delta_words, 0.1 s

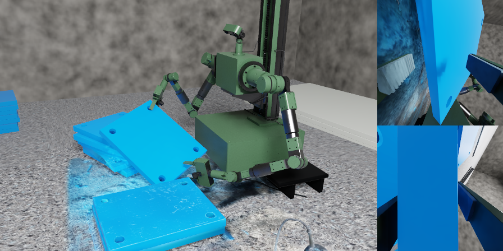R -239 638 2033, -31 58 -75, 14 -76 -64, 49. L -5 878 1680, -78 16 60, -23 -97 -4, 83. Camera 965, 0 34 94, 100 0 0

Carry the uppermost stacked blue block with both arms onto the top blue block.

R left 2 up 5 near 1 tipleft 1 close 46 L left 2 away 3 tipaway 1 close 1
